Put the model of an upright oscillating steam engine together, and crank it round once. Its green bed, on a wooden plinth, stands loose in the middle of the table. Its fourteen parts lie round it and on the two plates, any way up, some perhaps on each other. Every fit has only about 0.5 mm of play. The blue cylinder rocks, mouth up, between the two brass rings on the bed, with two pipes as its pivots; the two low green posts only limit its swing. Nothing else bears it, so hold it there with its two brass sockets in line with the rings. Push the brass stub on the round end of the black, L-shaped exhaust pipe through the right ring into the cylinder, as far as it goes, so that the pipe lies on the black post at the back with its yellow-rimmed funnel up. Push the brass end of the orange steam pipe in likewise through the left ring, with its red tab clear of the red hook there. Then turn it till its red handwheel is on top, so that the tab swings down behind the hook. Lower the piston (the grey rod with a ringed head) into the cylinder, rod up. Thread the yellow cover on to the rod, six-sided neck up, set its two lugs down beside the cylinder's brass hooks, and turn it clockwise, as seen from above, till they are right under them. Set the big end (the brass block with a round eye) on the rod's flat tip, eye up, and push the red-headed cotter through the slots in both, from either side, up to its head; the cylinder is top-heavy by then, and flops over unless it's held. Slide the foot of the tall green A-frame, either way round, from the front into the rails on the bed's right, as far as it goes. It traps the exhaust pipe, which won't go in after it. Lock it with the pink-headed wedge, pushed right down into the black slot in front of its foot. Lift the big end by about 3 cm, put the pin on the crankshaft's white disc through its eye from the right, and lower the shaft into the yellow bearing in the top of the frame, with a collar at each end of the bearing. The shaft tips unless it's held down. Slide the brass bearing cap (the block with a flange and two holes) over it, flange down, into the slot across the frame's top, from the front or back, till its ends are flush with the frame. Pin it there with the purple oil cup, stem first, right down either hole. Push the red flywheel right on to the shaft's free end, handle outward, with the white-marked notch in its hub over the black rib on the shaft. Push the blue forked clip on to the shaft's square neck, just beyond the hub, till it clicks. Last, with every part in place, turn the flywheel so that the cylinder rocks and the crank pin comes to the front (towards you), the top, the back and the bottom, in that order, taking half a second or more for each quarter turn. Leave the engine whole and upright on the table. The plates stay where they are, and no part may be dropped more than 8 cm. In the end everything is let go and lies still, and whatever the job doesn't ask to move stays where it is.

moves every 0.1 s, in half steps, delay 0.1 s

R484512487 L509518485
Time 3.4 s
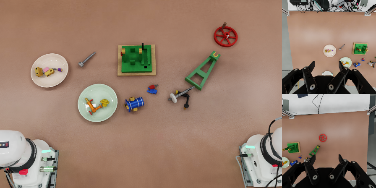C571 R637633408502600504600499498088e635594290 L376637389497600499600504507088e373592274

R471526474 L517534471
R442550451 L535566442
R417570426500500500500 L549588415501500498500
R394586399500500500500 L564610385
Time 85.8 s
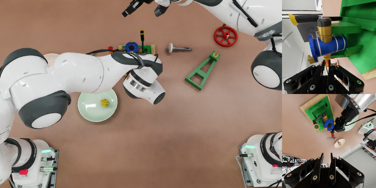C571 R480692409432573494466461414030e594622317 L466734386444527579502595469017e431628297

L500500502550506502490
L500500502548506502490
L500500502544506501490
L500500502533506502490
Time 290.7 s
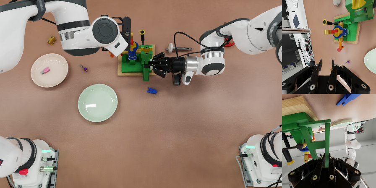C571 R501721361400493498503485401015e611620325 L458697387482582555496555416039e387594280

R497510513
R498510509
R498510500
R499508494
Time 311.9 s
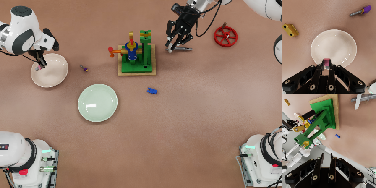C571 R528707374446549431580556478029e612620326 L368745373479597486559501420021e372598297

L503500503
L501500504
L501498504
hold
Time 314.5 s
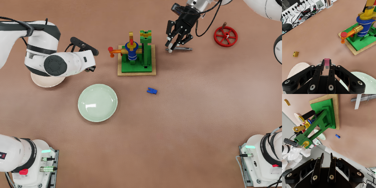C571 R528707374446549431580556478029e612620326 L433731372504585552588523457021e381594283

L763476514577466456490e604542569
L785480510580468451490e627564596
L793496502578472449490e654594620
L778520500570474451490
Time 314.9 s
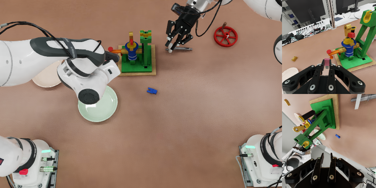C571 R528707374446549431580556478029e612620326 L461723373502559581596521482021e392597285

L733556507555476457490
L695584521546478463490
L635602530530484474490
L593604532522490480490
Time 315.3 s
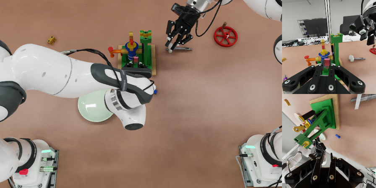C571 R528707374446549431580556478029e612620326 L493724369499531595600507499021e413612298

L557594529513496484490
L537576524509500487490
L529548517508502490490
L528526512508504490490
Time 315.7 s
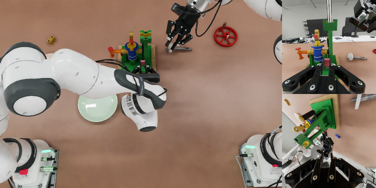C571 R528707374446549431580556478029e612620326 L499737372495527596600504505021e425626304

L528514505508506490490
L528510503508508490490
L525512502506508492490
L523514502506508492490
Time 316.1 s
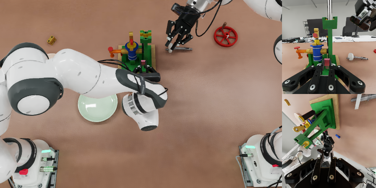C571 R528707374446549431580556478029e612620326 L500737373495526596600503505021e426628305

L519516501504506493490
L513516501503504495490
L509510502
L505504503
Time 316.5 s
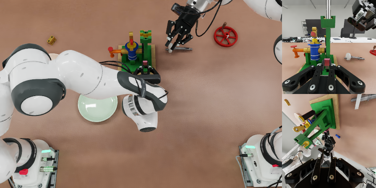C571 R528707374446549431580556478029e612620326 L502739373498524597600499502021e427630305

hold
L500494500
L498494500
L498496499
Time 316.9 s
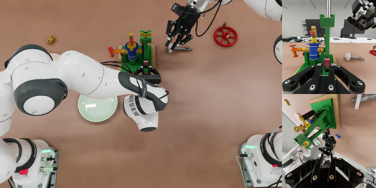C571 R528707374446549431580556478029e612620326 L503740373498524597600499502021e428631305

L498496499
L498496499
L498496499
L498496499
L498496499
L497500497
L497504497502502501490
L497504497
L497506497
L499508496
L500510498
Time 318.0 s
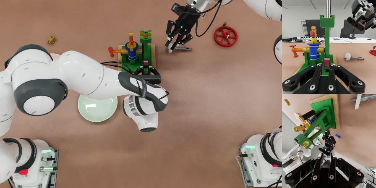C571 R528707374446549431580556478029e612620326 L503739373499524597600499502021e428631305

L500510498
L498512499e499512513
L498516499e500516515
L498522499
L498524499
L498520499
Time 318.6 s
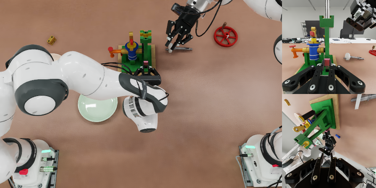C571 R528707374446549431580556478029e612620326 L503740373499522598600500501021e428631306

L498516500
L500514500
L500512500
L500512500
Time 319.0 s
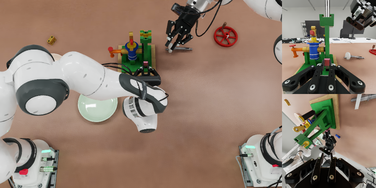C571 R528707374446549431580556478029e612620326 L503741373499522598600500501021e428632306

L498512500
L499510502
L500508502
L502502500
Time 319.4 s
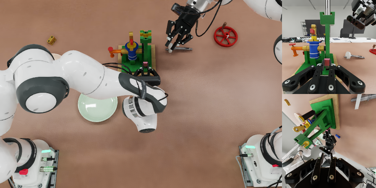C571 R528707374446549431580556478029e612620326 L502742373499523597600500501021e428633307

hold
L504498499
hold
hold
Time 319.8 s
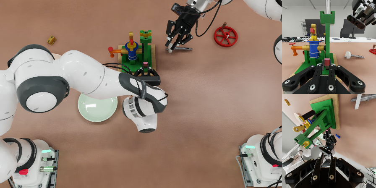C571 R528707374446549431580556478029e612620326 L503742373499523597600499501021e428633308

hold
L500508500
L500514500
L500522500
L500524500
L500520502
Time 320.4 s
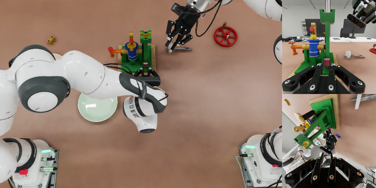C571 R528707374446549431580556478029e612620326 L503744373499523597600499501021e428634308

L500518502
L500520500e503518512
L498516500e501516512
L498516499
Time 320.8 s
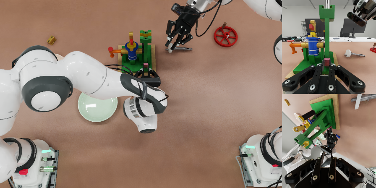C571 R528707374446549431580556478029e612620326 L503746373499523597600499501021e429636309

L498518500
L498514500
L498508500
L498506500
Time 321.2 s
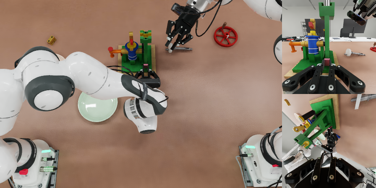C571 R528707374446549431580556478029e612620326 L503748373499522597600500501021e429638310

L498506500
L498506500
L498506500
L498506500
L498506500
L498506500
L498506499
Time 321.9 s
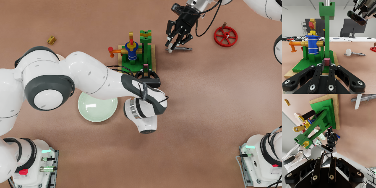C571 R528707374446549431580556478029e612620326 L503748373499523597600499501021e429638310

L498506499
L498506499
L498506499
R492480500503504497500 L498506499500500500540
R484462502505510495500 L498506499500500500540
R469424500507518488500 L498506499498500500540
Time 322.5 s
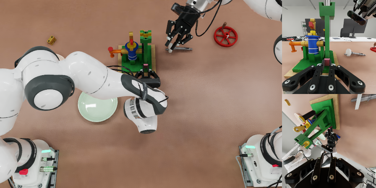C571 R527706375446549432580556478029e612619325 L503748373499523597600499501026e429638310

R460394496510526481500 L500502500500500500540
R450360490513532476500 L504490501500502498532
R447342485514538474500 L508488500500502498518e492498508
R449336478514540474500 L508488500500502498505e490498511
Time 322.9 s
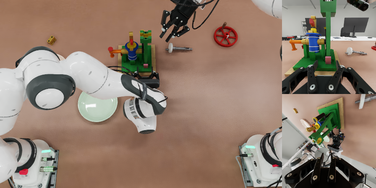C571 R519692378443556441581552471029e612613319 L502750373499523597600499501073e429639311

R452340475514542474500 L502488501
R463362476512538474500 L496492501
R472386480512534474500 L494496500
R486422487509528477500 L497496497
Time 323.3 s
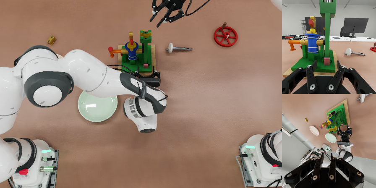C571 R509665376439566456579546459029e614604306 L503749373499524597600497501075e428639312

R492448494507522480500 L497496497
R502476500505514486500 L500494498e496506509
R507496504503508489500 L500496498e496506509
R511506503504506491500 L498498500
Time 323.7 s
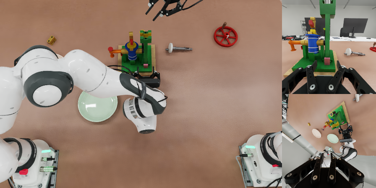C571 R505655375439571464577542452029e615600300 L503748373500523597600498500075e428639312

R513510503504504491500 L499504502
R511508503502504493500 L499504502
R511508501502504493500 L500504500
R510506499502502493500
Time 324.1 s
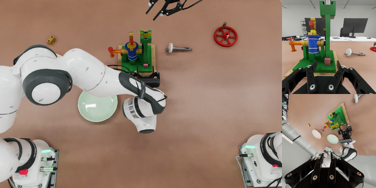C571 R506656375440572465577541451029e615600299 L502748373500523597600499501075e427639313

R507504496
R505500495 L502496493
R503498495 L503492487502498501500
R501498496 L500486461
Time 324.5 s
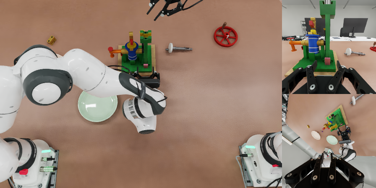C571 R507656376441574466578539451029e615600299 L503748373500523597600499501075e427639313

L500482436
L509476421495510514500
R501502498 L516468417488518528500
R501504498 L524458449483532548500
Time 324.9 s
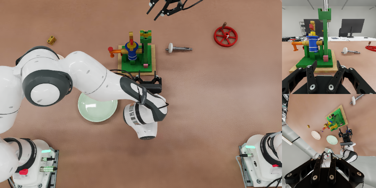C571 R507656375441574466578540451029e615600299 L505747365503523597600502497075e427638312

L529446482480540559500
L530442519475546564500
L529440540474548567500
L528446553474550568500
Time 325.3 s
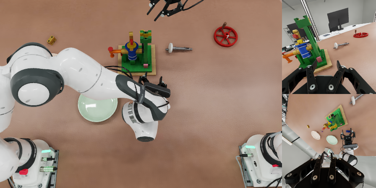C571 R507656375442574466578539451029e615600299 L514743361515535593592530474075e423632311

L530452554474550568500
L537462555472550569500
L545468557472548567500
L555474562471548565500
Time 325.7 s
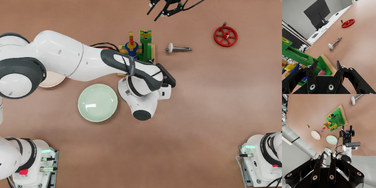C571 R507656375442574466578539451029e615600299 L519737371522553582563556446075e414625314

L557480562472544561500
L551490545478534543500
L557508545475532541500
L549520529478524528500
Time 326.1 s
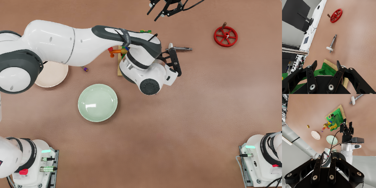C571 R507656375442574466578539451029e615600299 L524732381520567571528566430075e412626317

L541520514481514515500
L532516504486506503500
L523508494489500499500
L520500491491498496500
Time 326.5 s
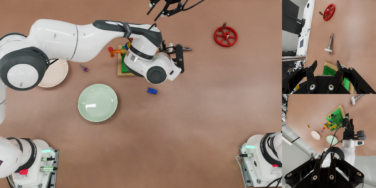C571 R507656375442574466578539451029e615600299 L527735385517573567514565425075e413631320

L518496489491498496500
L516494492491498496500
L515496494493498496500
L509498496
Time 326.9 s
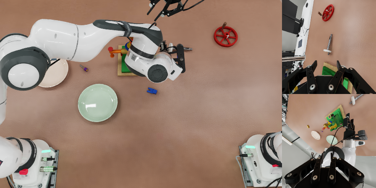C571 R507656375442574466578539451029e615600299 L528735385518574565515563424075e414632320

L505502497
L501504498
L500504500
L499504502
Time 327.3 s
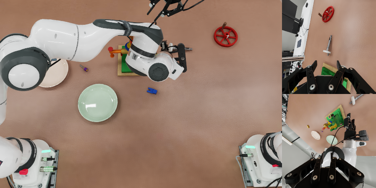C571 R507656375442574466578539451029e615600299 L530735384518575563516561423075e414632320

L499502504
hold
hold
hold
